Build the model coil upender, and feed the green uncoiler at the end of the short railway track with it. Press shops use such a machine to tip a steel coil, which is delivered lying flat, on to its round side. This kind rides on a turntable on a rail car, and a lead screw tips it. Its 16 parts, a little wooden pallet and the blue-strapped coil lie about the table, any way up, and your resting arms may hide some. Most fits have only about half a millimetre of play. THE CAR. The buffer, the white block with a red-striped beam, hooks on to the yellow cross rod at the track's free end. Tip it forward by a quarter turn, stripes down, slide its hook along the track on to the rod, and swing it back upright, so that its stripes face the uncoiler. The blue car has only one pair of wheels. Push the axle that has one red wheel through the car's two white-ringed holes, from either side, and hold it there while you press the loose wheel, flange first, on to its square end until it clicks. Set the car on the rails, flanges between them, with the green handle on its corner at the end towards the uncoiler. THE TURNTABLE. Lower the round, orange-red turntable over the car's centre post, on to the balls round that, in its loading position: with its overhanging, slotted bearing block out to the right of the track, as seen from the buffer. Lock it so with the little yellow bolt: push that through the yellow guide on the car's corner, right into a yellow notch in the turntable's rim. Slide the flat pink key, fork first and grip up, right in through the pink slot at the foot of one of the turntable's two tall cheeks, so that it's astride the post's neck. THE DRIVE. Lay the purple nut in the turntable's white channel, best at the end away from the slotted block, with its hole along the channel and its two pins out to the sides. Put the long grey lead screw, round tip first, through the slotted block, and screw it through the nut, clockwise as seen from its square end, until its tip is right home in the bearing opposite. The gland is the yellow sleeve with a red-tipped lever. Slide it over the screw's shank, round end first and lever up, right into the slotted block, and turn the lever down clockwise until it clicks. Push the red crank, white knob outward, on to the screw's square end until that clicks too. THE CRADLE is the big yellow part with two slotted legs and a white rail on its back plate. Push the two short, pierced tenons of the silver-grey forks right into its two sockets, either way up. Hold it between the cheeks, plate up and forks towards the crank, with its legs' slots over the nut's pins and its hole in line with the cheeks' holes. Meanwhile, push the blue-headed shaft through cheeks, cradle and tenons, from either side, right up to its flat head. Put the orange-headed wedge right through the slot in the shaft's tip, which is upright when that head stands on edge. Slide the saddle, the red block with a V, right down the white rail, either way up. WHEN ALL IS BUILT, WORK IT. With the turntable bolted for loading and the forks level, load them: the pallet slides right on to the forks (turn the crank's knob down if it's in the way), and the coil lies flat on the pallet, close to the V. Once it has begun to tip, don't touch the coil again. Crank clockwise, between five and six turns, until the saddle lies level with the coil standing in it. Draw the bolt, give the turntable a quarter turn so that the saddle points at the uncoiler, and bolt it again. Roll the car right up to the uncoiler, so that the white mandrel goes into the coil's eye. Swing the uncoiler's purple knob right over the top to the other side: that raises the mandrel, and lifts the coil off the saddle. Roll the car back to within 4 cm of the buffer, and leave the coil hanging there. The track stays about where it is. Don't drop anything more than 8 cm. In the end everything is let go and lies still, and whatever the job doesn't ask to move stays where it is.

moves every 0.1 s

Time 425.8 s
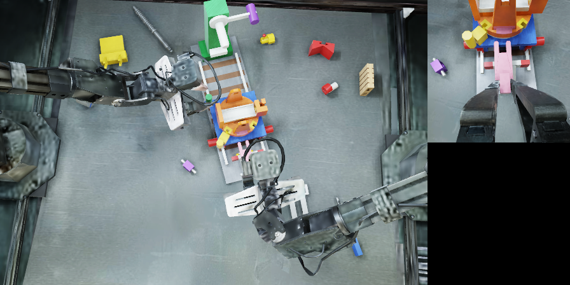C576 R520717291483570570597501523011 L499719332576561521473500596033

R502503502 L505501500
R501502502 L504500500
R501502501 L503500500
R501502501 L503499500
R501502502 L503499500
R501502502 L503499500
R501502501 L503499500
R501502501 L503499500
R501503501 L503500500
R501502501 L502500500
R501502501 L502500500
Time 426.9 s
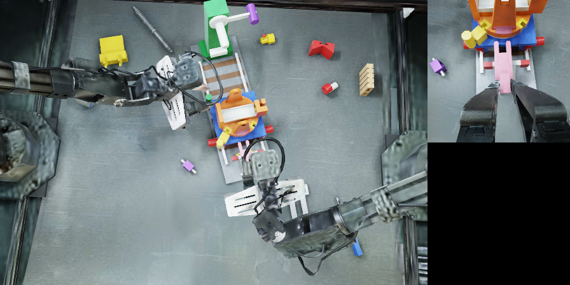C576 R520717291483570570597501523011 L500720332576561521473500596033

R501502501 L502499500
R501502501
R501502502 L502499500
R501502501 L502500499
R501502501 L503499500
R501502502 L503499500
R501502501 L502500500
R501502501 L502500500
R501502501 L502500500
R501502502 L502500500
R502502502 L502500499
R501502501 L502500500
R501502501 L502500500
R501502502 L502500499
R501502502 L502500500499500500482
R501502502 L502500500499500500482
R501502501 L502500500500499500489
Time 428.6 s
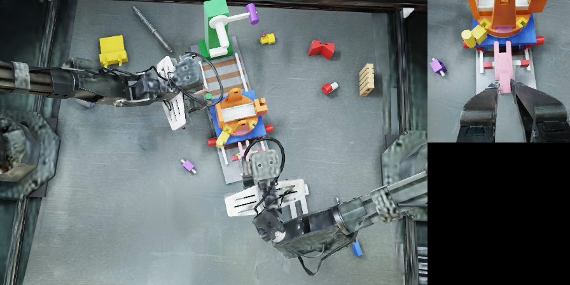C576 R520717291483570570597501523011 L500720331576561521473500596017

R501502501
R501502501 L502499501
R501502501
R501502501 L502499501
R501502501
R501502501 L502499501
R501502501
L501500502
R501502501
L502499501
R501502501 L502499501
R501502501
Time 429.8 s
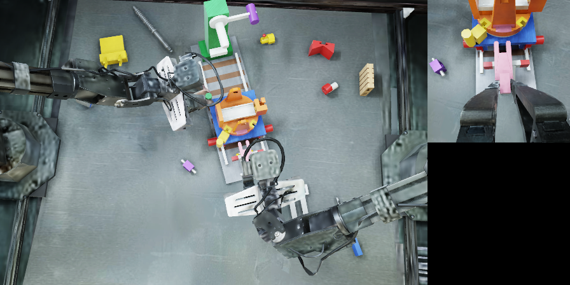C576 R520717291484570570597500523011 L500720331576561521473500596016

R501501501 L502500502
L502500501
R501501502
R501502501 L502499502
L502500502
R501501501 L502500501
L502500501
L502499501
L502500501
L502498502
L502499501
hold
L502500502
L502500501
L502500501
hold
R500500503
R499500504 L502500502
R498500506500501500490
R498500507
R498500507
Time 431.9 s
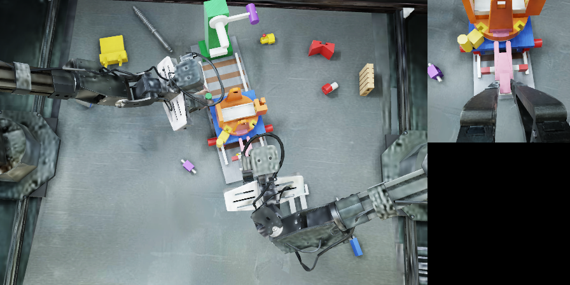C576 R520717294486570570598500520011 L501720331576561521472500596016

R497499507
R497499507
R497499507
R497498503
R498498502
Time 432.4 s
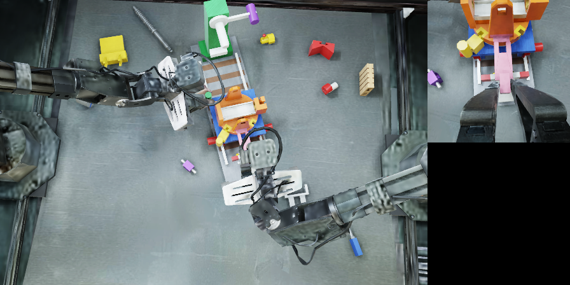C576 R520717296486570570598500520011 L501720332576561522472501596016

R499499501
R499498500
R499498501
R499499501
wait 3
R499497501
R499498500
hold
hold
R499498502
R499498503
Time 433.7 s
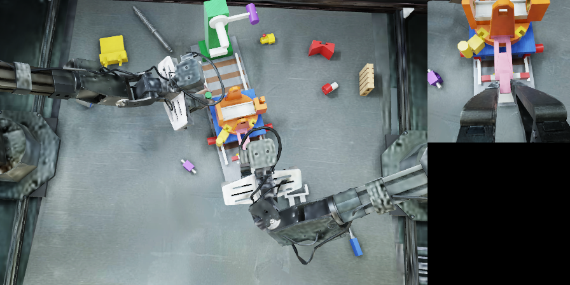C576 R519717296485569571598499521011 L501720332576561522472501596016

R498497505
R498497506
R498497507
R498498508
R498497506
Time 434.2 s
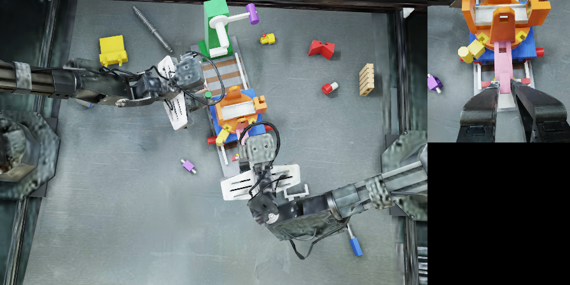C576 R519717299485569571598499521011 L501720332576561522472501596016

R498497506
R498497505
R498498505 L500499498
R499498504
R499498502
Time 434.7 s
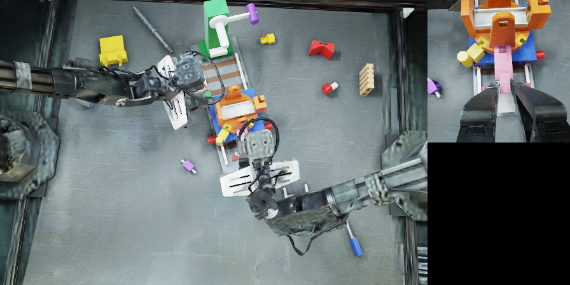C576 R519717300486569570598500520011 L501720332576561522472501596016

R499498499
R499498499
hold
R500498499
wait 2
R500498499
R500498499
hold
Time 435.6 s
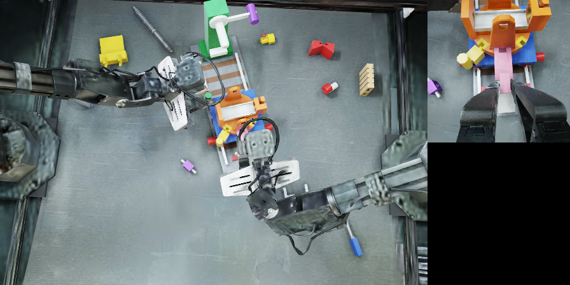C576 R519717300486569571598499521011 L501720331576561521472501596016

R499498499
L499500502
R499498499 L499500502
R499498499 L499500502
R499498499 L499500502
R499498499 L499500503
L499500502
L499500502
R499498499 L499500502
L499500502
L499501502
L499500502
R499499502
R499499505501499501490 L500500502
R499499506 L500500502
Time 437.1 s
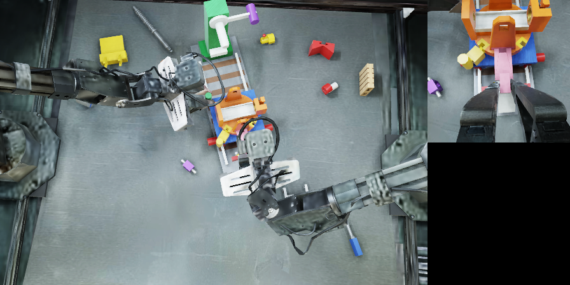C576 R519717300485570570598500521011 L501720331576561521473501596016

R498499508 L499500502
R498499511 L499501502
R498500510
R498500510
R498500510
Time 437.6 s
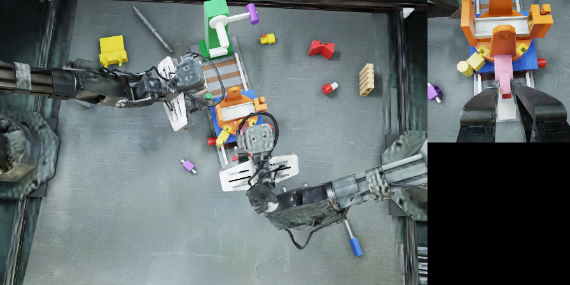C576 R518717303484569570598500521011 L501720331576561521473500596016

R498500508
R498500509
R498499509
R498499508
R498500509
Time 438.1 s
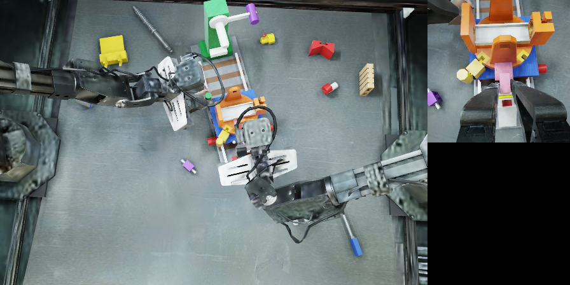C576 R517717306484569570598500521011 L501720331576561521473500596016

R498499510
R498500509
R498499509
R497499511
R498499510
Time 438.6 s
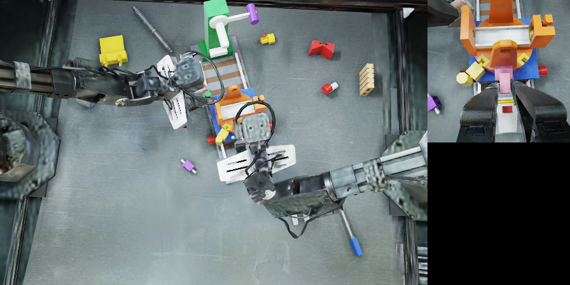C576 R517717308484569570598500522011 L500720332576561522472500596016

R497500511 L500501498
R500500500500500500490 L501499498
R500500500 L501499498
L501499498
L501499498
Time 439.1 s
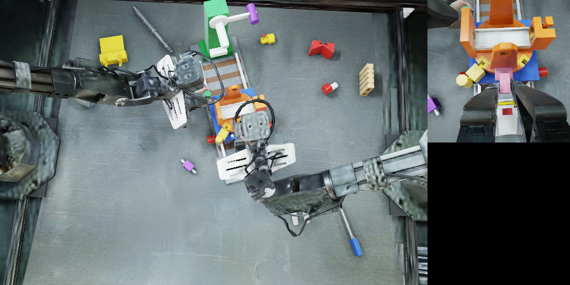C576 R517717308484570570598500522011 L500720332576561522472500596016

L501501498
R500501501 L502499496
R499500502501499500490 L502499495
R499501504502499500490 L503499493
R499501504504499501490 L503500492
R498501505503500501490 L503500492
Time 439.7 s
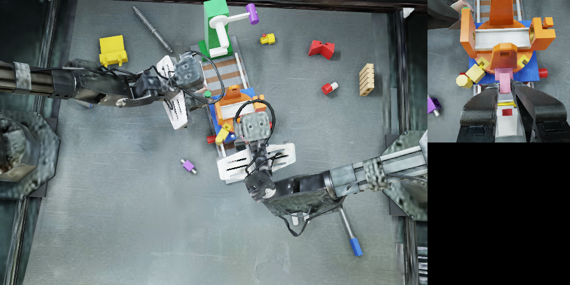C576 R517717309484569571598500522011 L500720332576561523470501596016

R498500506502501500490 L503500492
R497501507 L503499492
R497501508500500499490 L503499492
R497501510 L502500492
R497501510500499500490 L502500492
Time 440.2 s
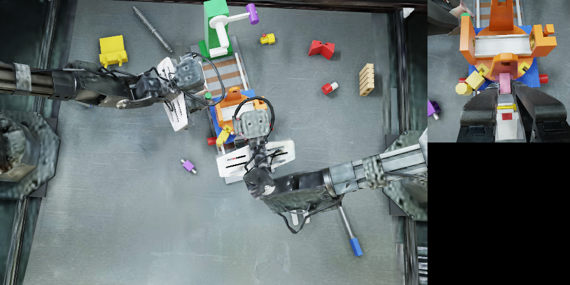C576 R516717310484569571597500522011 L501720331576561522471501596016

R497501508502499501490 L502500496
R498501508 L502499496
R497501509502500500490 L502499495
R496500510501501500490 L502500495
R497501509 L502499495
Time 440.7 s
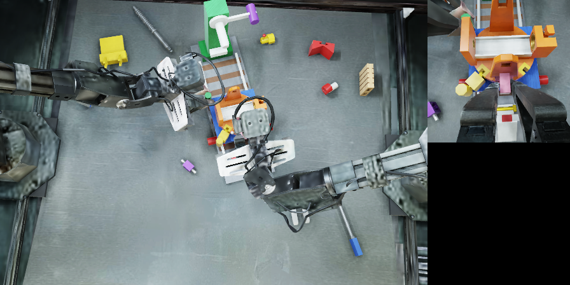C576 R516717310483568571597500523011 L501720331576561523471501596016

R497501510 L502500495
R497501509 L502500494
R497501509 L502499494
R497501509 L502499494
R497501509 L502499495
R497501509 L502499495
R497501509 L501501494
R497501509 L502499495
R496501509 L502500495
R497501509 L502500495
R497501509 L502499495
R497501509 L502499495
R497501509 L502500495
R497501509 L501501495
R497501509 L502500496
R497501509 L502500496
R498501506 L501500496
R499501504 L501501496
R499501502500500500490 L501500497
R499501500 L501500497
R499501501500500500515 L501500498
R499501501500500500515 L501500498
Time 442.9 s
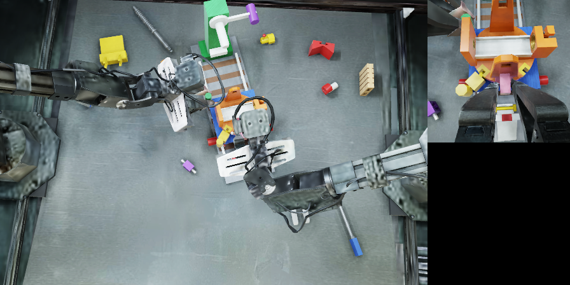C576 R516717310483569571597500523018 L501720330576561522473500596016

R499501501500500500512 L501501498
L499500503
R500501503 L499500505
R500501502 L499501505
R500501502 L499501505
R500501503 L499500505
R500501502 L499500505
R500501502 L498502505
R500500502 L499500505
R500501502 L499500505
R500501502 L499500505
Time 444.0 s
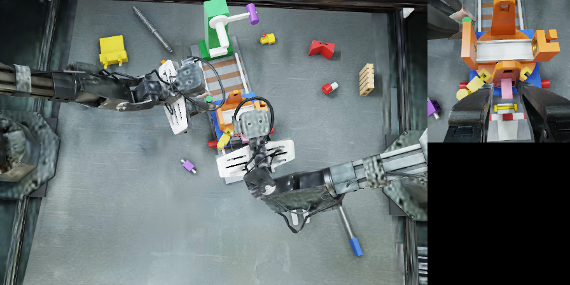C576 R516717310483569571597500523025 L501720329576561521474500596016

L499500505
R500501502 L499500505
R500501502 L499500505
L499501503
L499500504
L499500503
L499501502
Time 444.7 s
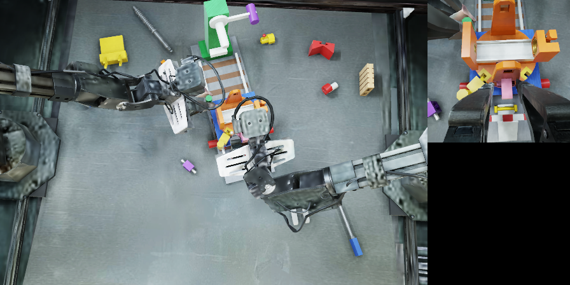C576 R516717310483569571597500523025 L501720330576561521473501596016

L499500502
L499500502
L499500502
L500500502
L499500502
L500500502
L500500502
L500500502
L500500502
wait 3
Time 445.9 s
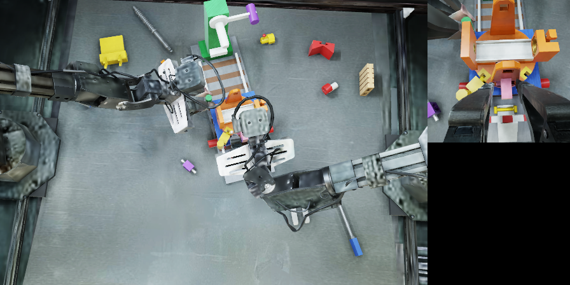C576 R516717311483569571597500523025 L501720330576561521472501596016

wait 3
L500501499
L500502497
L501501497499501500517
L501500497499501500517
L501500497500501500511
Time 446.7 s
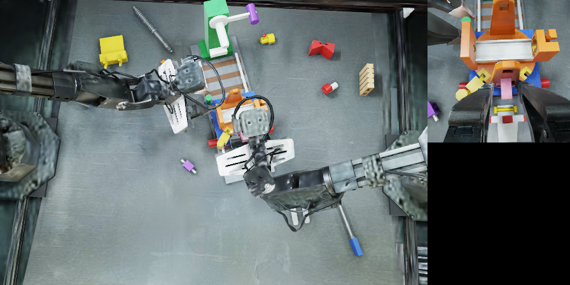C576 R516717311483569571597500523025 L501720330576561521473501596032

L500500499
hold
hold
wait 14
R502488491 L490491495
R504476482 L481482489499501501500
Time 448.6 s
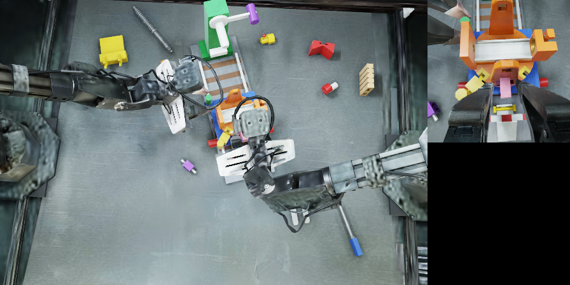C576 R517716310484569571597499522025 L499719329576562521472501596033

R504465479500499500515 L476472478498504502500
R504460479500498499515 L476469471497506503500
R503466488500497497509 L478473465497508504500
R502475492500495495500 L480478465496509505500
R501481496500495494500 L483480467496509505500
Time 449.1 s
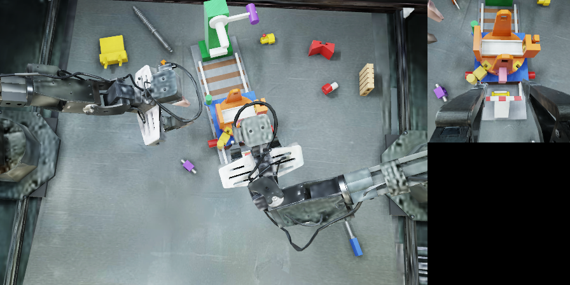C576 R518704303485569571596493527040 L489707317574566511482504598033

R499487496500494493500 L481481468497508506500
R498492496499492492500 L480482468497508506500
R498495497499492491500 L479481469498508506500
R498498498499492491500 L476481472499507507500
R498500500500492490500 L474480474500507507500
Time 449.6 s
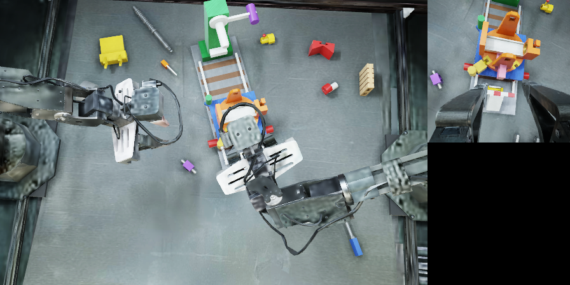C576 R517701301486572568590480539040 L478701303567574500492507599033

R498502501500491490500 L474479477501507506500
R498504502500491489500 L472479480501506506500
R497504502499491489500 L470479483501505506500
R497504501499492489500 L469480485501505507500
R497504501499491490500 L468481488502504507500
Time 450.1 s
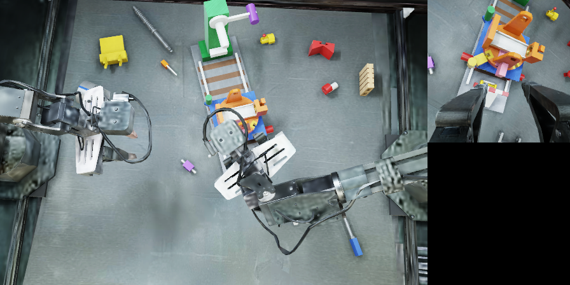C576 R517703301489575565578466553040 L463694296559581496499506600033

R497504501499491489500 L466481490502503506500
R497504501499491490500 L467483492502503506500
R496504501499491490500 L466484496503502506500
R496504501499490490500 L465484498503501506500
R497503501499491490500 L467485499503501506500
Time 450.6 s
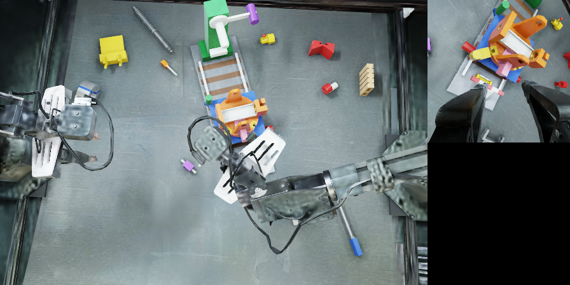C576 R515704300491578562561455565040 L446688293551586497502502600033

R497503501498489489500 L481490500502501504500
R496504500497487487500 L494494500
R495504501497485487500 L501496501
R495505501497485486500 L503496500
R494504501497485487500 L503496500
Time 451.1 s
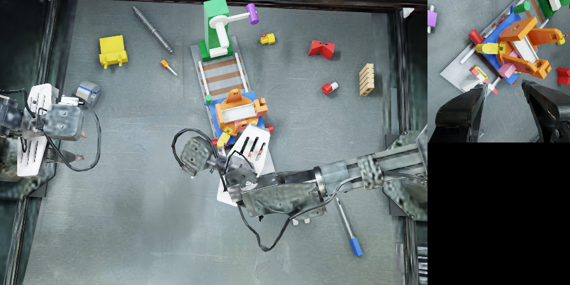C576 R514706300494582558534447578040 L442687294549587498502501600033

R494504501497485487500 L504497500
R494504500497484488500 L504497500
R495504501497484488500 L504497500
R493504501496484488500 L504496500
R493504500496484488500 L504497500
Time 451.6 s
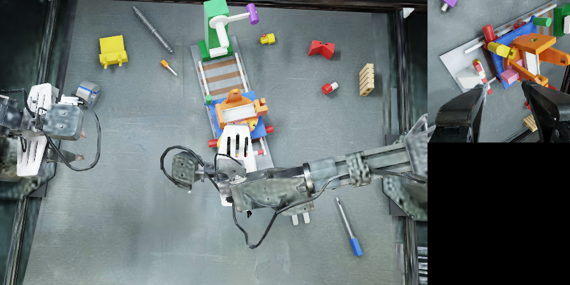C576 R512708299497585552500448585040 L443686293549587498502501600033

R494504501496484489500 L503498500
R493504500496483489500 L503498500
R492503500495483490500 L503498500
R493504500495484490500 L502499500
R493503500495483490500 L502499500
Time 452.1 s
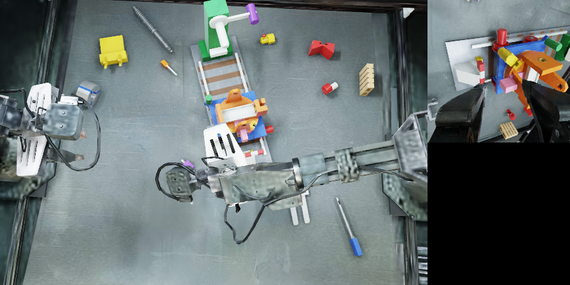C576 R509709299499589546467456584040 L443686293549587498502501600033

R493504500495483490500 L502499500
R493504500495483491500 L502499500
R492504500495482491500 L502499500
R492503500495482491500 L502499500
R492503500494482492500 L502499500
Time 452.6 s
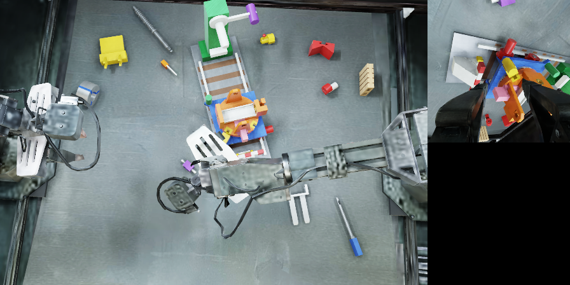C576 R507711299500592539437470572040 L443686293549587498502501600033

R491504499494482492500 L502500500
R491504499494482493500 L502499500
R492504500495482493500
R491502500494481493500
R491503500494481493500
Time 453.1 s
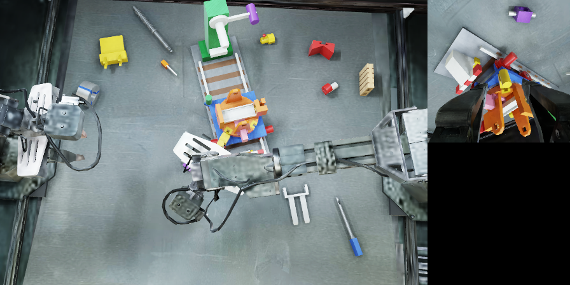C576 R503713298501595532415484550040 L443686293549587498502501600033

R491503500494481494500
R491503500494481495500
R491502498494481495500
R490503498494481495500
R490503499494481495500
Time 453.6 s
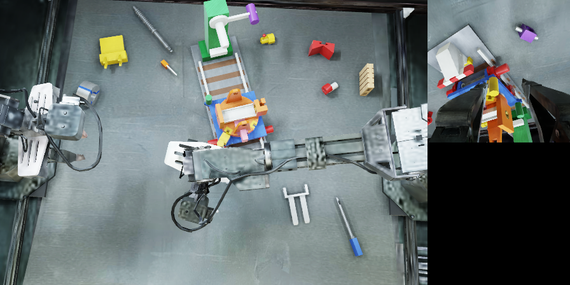C576 R499715297501597525402496522040 L443686293549587498502501600033

R491503500494481496500
R491503499493480496500
R491502499494480496500
R491502499494480497500
R491502498494480497500
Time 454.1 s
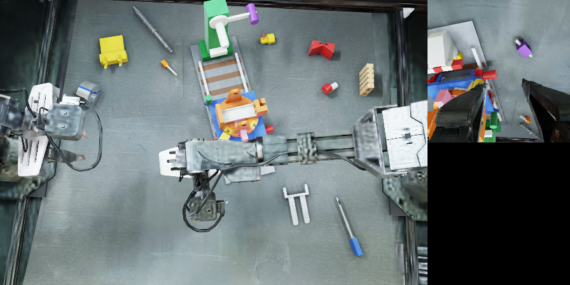C576 R496716297501599517401503488040 L443686293549587498502501600033

R490503498493480497500
R490502498493480498500
R491502498494480498500
R491502499494480499500
R491501498494481499500
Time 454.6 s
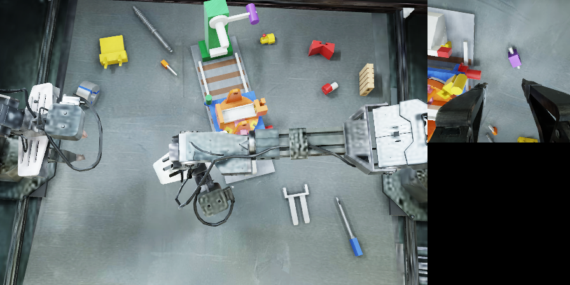C576 R492718296501600509410505456040 L443686293549587498502501600033

R491501498494481499500
R491501498494480499500
R491503498494481500500
R492506499495483501500
R494507500496488501500
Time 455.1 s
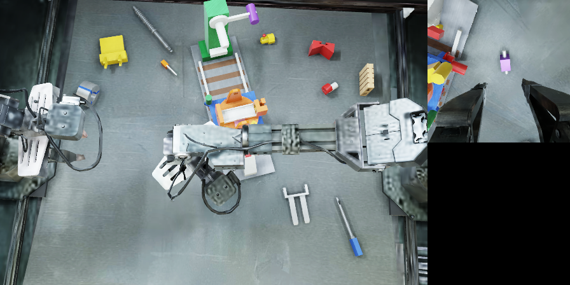C576 R488720295500600502427502431040 L443686293549587498502501600033

R496507499497493501500
R498507501498497501500
R499507501498498500500
R500509501498497500500
R500509501498497500500
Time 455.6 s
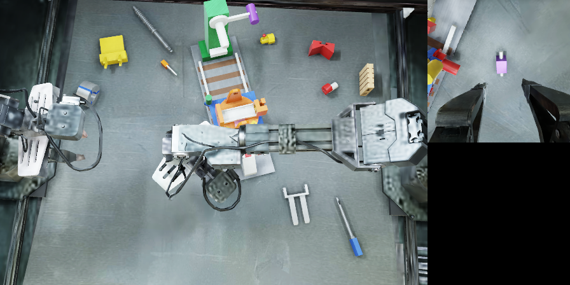C576 R487723295499600501432500426040 L443686293549587498502501600033

R501506501
R502503501
R503502501
R502501501
R502501501
hold
R502500501
R502501501
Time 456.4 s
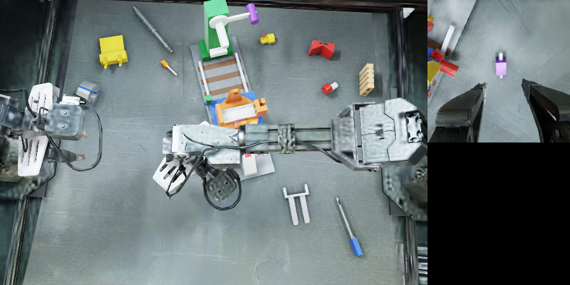C576 R487724295499600500433499426040 L443686293549587498502501600033

R502500502
hold
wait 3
R500499502
hold
R500498499
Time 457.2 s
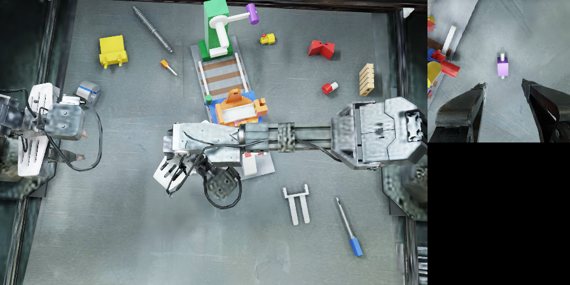C576 R487725295500600499433499426040 L443686293549587498502501600033

R500498498
R500498499
hold
R500497499
R500497500
R500498499
R500498499
R499497499
R499498499
R500505499
R500511499
R499516499
R500518500
R501516500
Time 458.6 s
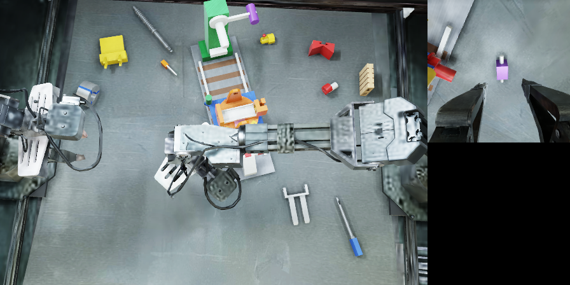C576 R487728295498600499433498426040 L443686293549587498502501600033

R501516500
R501516500
R501515500
R501515500
R501515500
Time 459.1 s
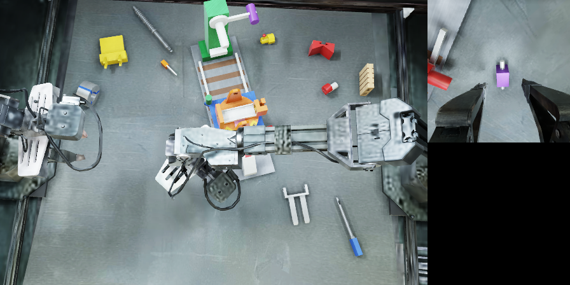C576 R487732295498600499433498426040 L443686293549587498502501600033

R502515500
R502513500
R502511500
R501508500
R502507500
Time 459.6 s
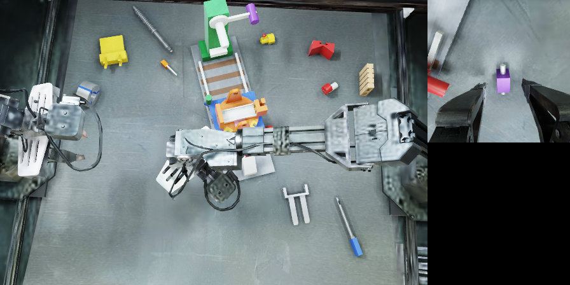C576 R487735295498600499433498426040 L443686293549587498502501600033

R502506500
R502506500
R501505500
R502505500
R501505500
R501505500
R502505500
R501505500
R502505500
R502505500
R501505500
R501505500
R501505500
R501505500
R501505500
R501503500
R501503500
R500503499
R501503500
R500502500
R500503499
R501503500
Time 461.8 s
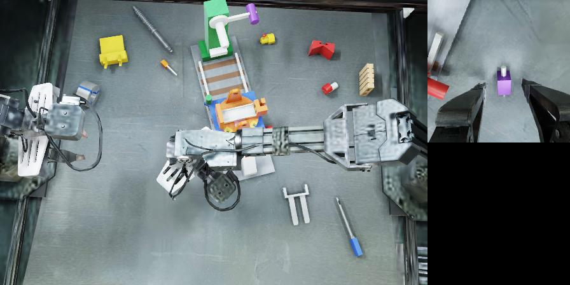C576 R487736295499600499433499426040 L443686293549587498502501600033

R500503500500500499460
R500502500500500499460
R500502500500500499474
R499501500500500500485
R499502499500500500485
R499502500500500500485
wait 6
